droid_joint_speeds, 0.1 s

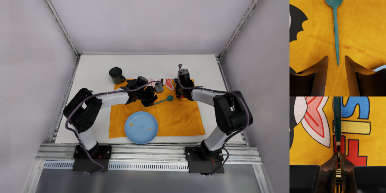R joints 19 99 51 1 11 12, 397 -199 38, 69 3 -72, 3 -100 -1, 7. L joints -41 103 60 -2 22 20, 301 -20 59, 23 -69 -69, -94 -33 1, 33. Camera -111 16 850, 49 1 -87, 2 -100 0

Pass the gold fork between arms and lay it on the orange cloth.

[-0.01, 0.06, -0.02, 0.06, -0.01, -0.02, 1.00, -0.02, 0.02, -0.04, 0.08, -0.05, 0.00, 0.63]
